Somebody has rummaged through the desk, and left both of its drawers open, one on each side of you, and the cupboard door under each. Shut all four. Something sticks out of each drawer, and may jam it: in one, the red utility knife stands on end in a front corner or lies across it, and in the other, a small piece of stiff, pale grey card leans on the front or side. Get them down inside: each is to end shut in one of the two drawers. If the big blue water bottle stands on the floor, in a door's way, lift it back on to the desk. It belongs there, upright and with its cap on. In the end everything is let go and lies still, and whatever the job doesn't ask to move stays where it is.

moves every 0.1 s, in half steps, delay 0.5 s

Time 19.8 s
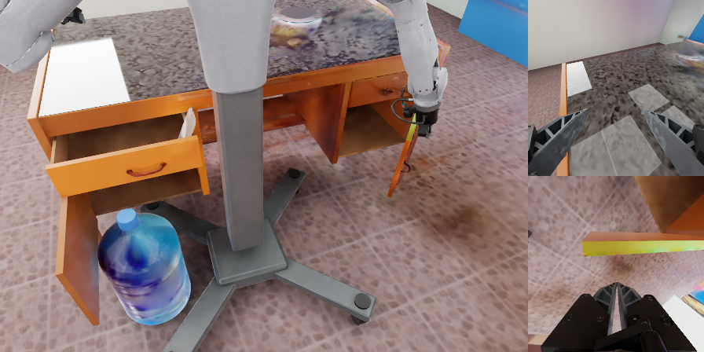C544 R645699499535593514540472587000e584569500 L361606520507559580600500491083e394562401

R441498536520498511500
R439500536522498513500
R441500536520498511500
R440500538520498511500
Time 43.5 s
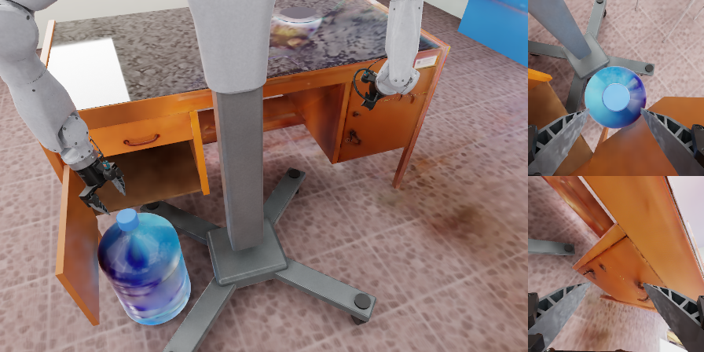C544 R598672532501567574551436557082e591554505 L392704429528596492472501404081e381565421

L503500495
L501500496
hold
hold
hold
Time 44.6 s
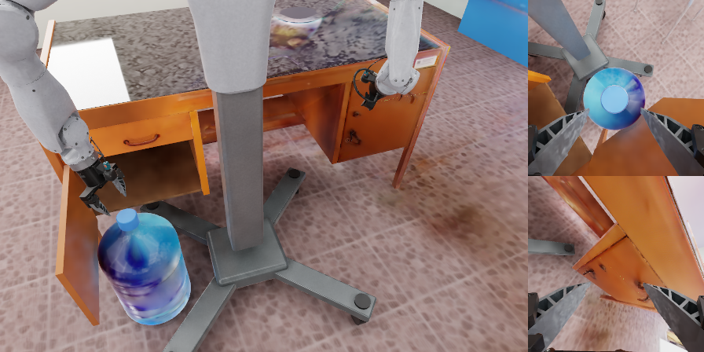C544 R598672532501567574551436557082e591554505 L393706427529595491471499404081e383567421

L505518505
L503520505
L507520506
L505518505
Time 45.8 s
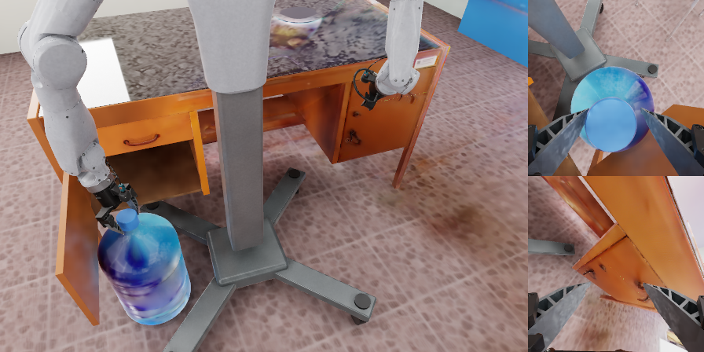C544 R598672532501567574551436557082e591554505 L399723426529595491472499404081e395584427

L495500503500500502460
L498500502500500500460
L498500502500500500460
hold
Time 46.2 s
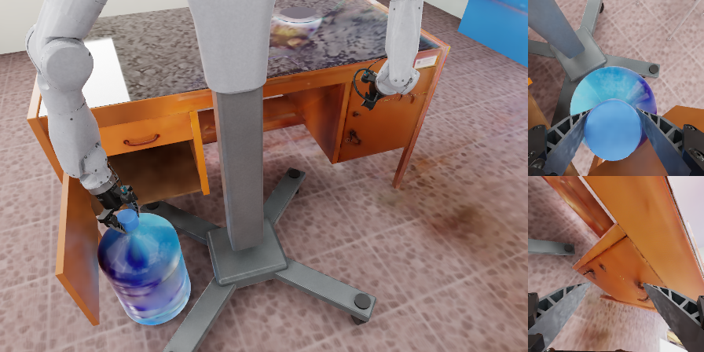C544 R598672532501567574551436557082e591554505 L400724426529595491472500404062e397585428

hold
hold
hold
L504478501
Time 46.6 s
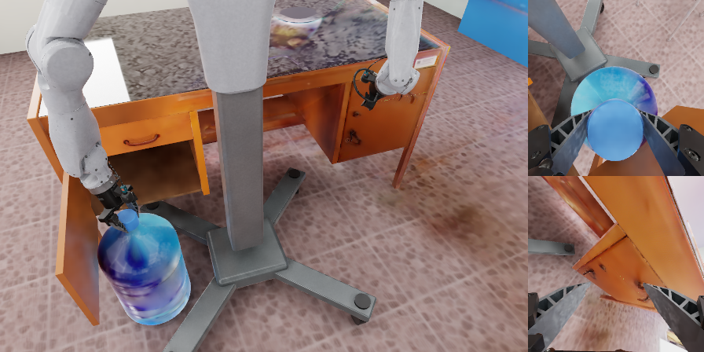C544 R598672532501567574551436557082e591554505 L399724426529595491472500404062e397585428

L508454502
L511430498
L515416499
L516400500501500496490
L518390500499500494490
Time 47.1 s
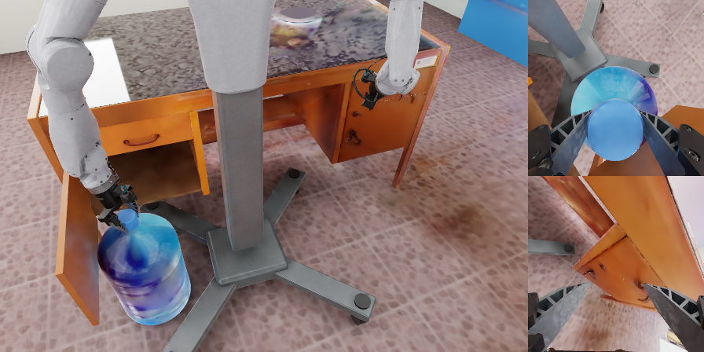C544 R598672532501567574551436557082e591554505 L400723427528595491472499404062e394582427

L515384497497500493490
L515384497497498493490
L511384494498498491490
L513384497498498491490
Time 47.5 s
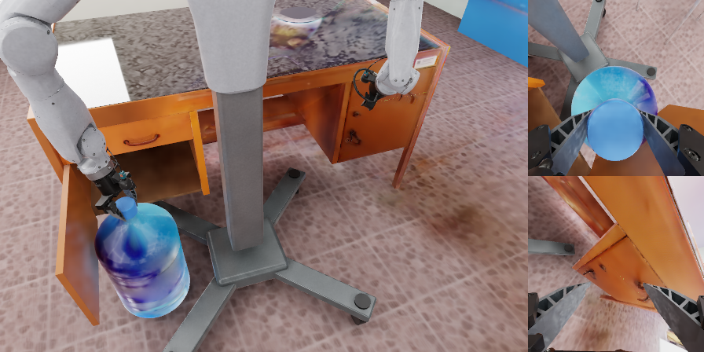C544 R598672532501567574551436557082e591554505 L402707428529595492473500404062e384567421

L511384496497498493490
L513384497498498491490
L512384492496500491490
L510384490495500493490
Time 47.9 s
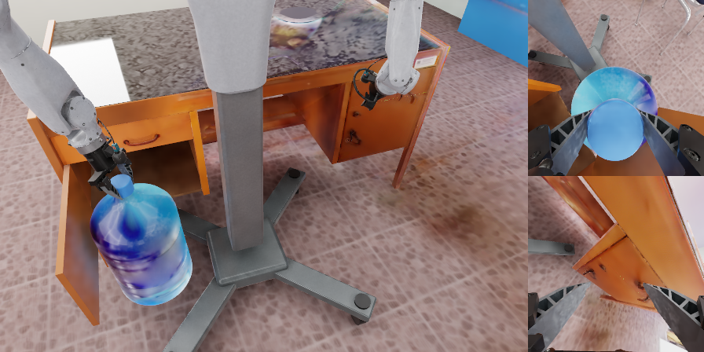C544 R598672532501567574551436557082e591554505 L404683429533594492475500403062e373546423

L508384492497498493490e509394598
L508384492497498493490e521398599
L506384489495500495490
L505384489495498495490
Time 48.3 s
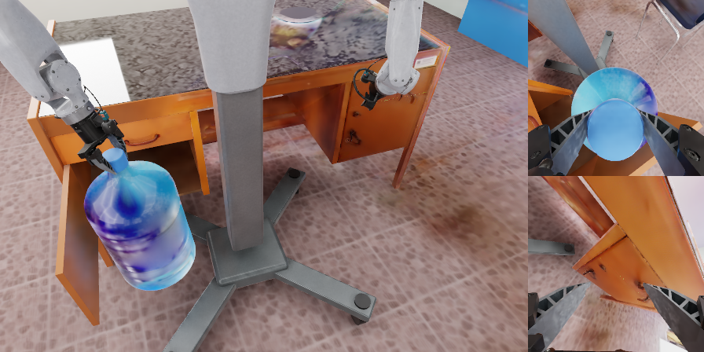C544 R598672532501567574551436557082e591554505 L406660430538592492477501403062e368523435

L501384494497498495490
L499386496497498497490
L497386497498498498490
L495386495498498498490
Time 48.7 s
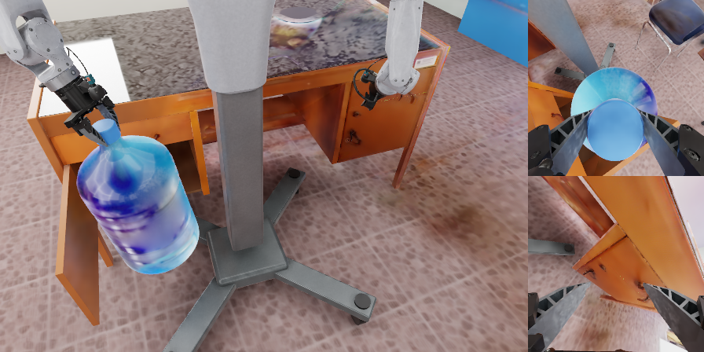C544 R598672532501567574551436557082e591554505 L408637429542590492479501402062e372502452

L491388496
L489388495
L482390496499502504490
L477392495500504508490
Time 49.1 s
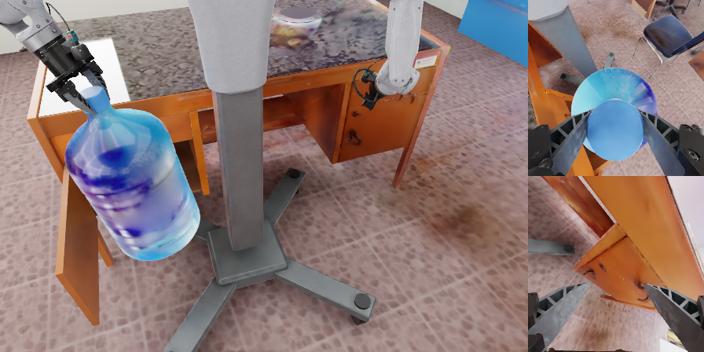C544 R598672532501567574551436557082e591554505 L408613428546588491480501402062e386483464

L465394492503508513490
L457394492504510517490
L470438497503504513490e561490513
L485482501500500508490e514504521
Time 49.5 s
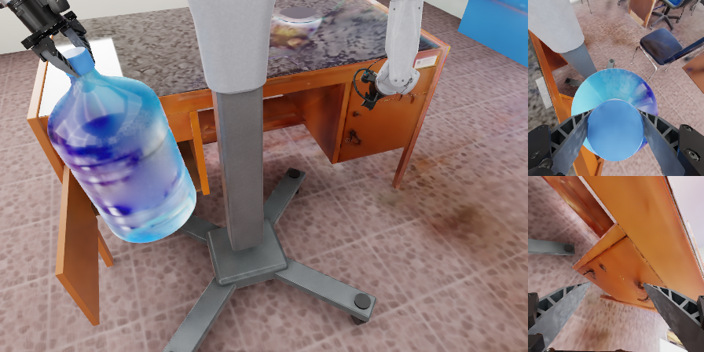C544 R598672532501567574551436557082e591554505 L407590427547588490479500402062e406469468

hold
hold
hold
hold
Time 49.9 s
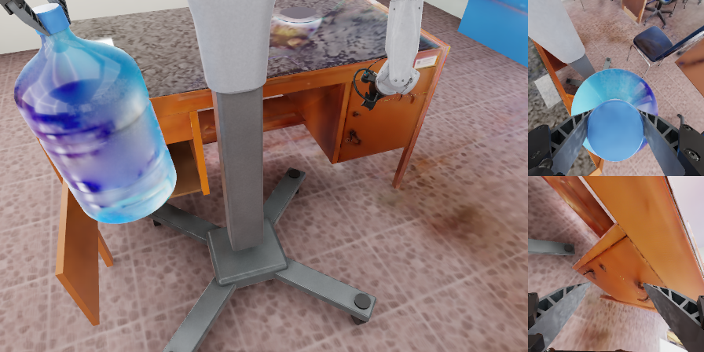C544 R598672532501567574551436557082e591554505 L400571426539592490473501404062e424462467

hold
hold
L488484491501500504490
L478470481504502511490
